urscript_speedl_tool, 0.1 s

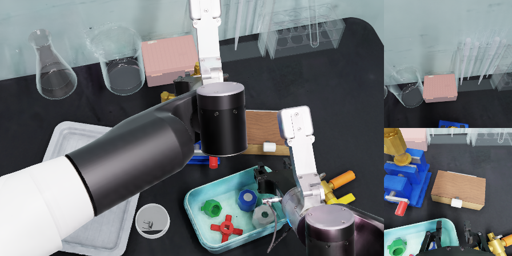R 143 755 390, -11 64 76, 99 -2 16, 37. L 9 672 522, -11 64 76, 99 0 14, 24. Camera 852, 0 85 53, 100 0 0

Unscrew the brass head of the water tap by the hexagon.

speedl(in_tool([0.028, 0.023, 0.034, -0.24, 0.19, 0.16]), a=5) # right
rq_move(123) # right
speedl(in_tool([0.000, 0.001, 0.000, 0.27, -0.01, -0.24]), a=5) # left
rq_move(218) # left
